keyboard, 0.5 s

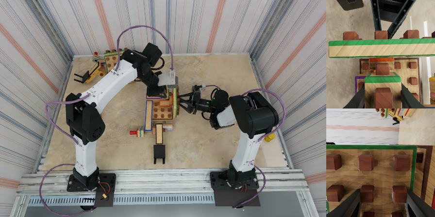R 69 716 450, -97 1 24, 1 100 3, 45. L 0 661 452, 49 87 1, -1 2 -100, 31. Camera 845, -1 87 49, 100 1 0

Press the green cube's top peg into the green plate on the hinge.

R> x45 L> a1 w1 x31
